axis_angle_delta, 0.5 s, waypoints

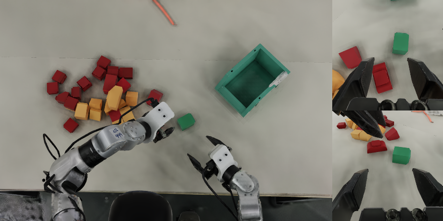R 268 -124 59, 65 66 -37, 71 -71 -3, 67. L 338 -31 78, 43 -52 -74, -79 -61 -2, 49. Camera 45 -40 1227, 27 1 -96, 3 -100 0

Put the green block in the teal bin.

right position: 3.3 0.8 0.5; rotation: -0.59 0.64 -0.49 13.9; gripper: 6.6
left position: -1.4 7.4 2.5; rotation: -0.58 -0.48 0.66 13.5; gripper: 5.0
